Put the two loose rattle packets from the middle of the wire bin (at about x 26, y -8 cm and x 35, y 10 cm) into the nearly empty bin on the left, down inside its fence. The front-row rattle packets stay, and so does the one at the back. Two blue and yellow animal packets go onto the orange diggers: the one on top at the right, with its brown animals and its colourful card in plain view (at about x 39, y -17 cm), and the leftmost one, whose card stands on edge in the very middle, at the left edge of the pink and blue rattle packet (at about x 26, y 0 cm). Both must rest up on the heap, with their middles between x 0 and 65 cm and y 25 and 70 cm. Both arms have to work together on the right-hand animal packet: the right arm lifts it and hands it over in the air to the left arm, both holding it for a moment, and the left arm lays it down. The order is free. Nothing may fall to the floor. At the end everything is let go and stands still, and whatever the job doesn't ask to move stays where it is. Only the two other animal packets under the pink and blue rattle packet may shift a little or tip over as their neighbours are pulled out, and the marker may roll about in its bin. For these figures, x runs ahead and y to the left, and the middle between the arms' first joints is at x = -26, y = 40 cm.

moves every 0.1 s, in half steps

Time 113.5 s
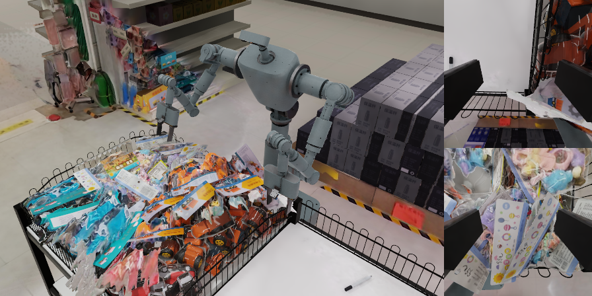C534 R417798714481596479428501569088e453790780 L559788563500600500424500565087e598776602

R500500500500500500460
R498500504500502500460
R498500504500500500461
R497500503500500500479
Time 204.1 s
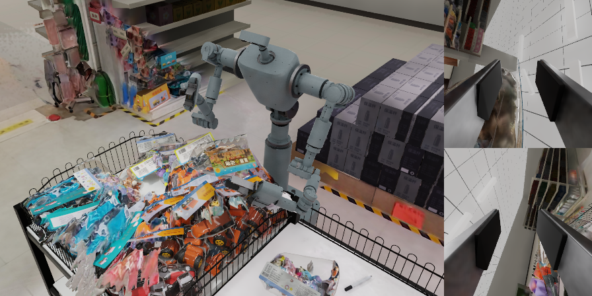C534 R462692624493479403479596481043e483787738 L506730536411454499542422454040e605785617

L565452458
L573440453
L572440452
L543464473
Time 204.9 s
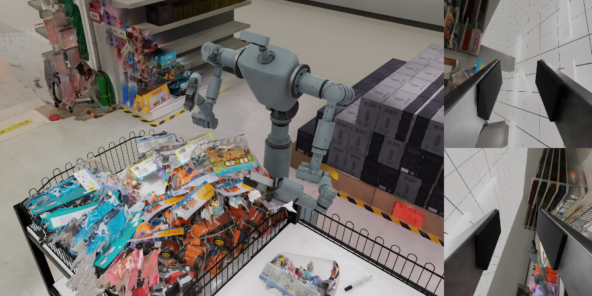C534 R462692624493479403479596481043e483787738 L521717526412453499542422454040e612782606

hold
hold
hold
hold
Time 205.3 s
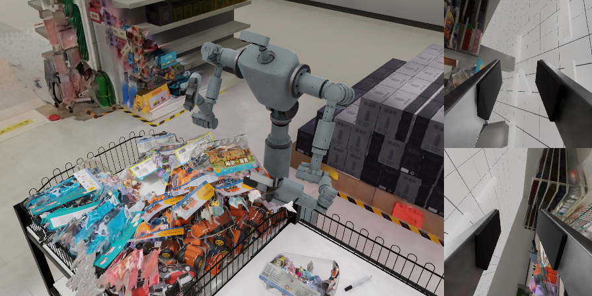C534 R462692624493479403479596481043e483787738 L521717526412453499542422454040e612782606

hold
hold
hold
hold
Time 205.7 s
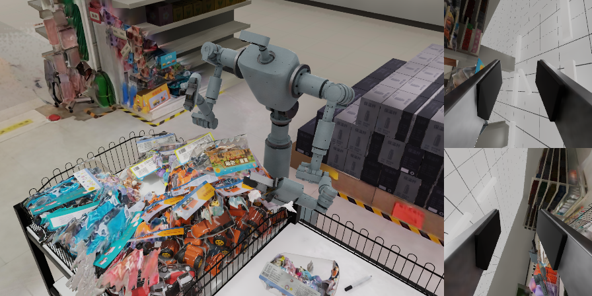C534 R462692624493479403479596481043e483787738 L521717526412453499542422454040e612782606

done
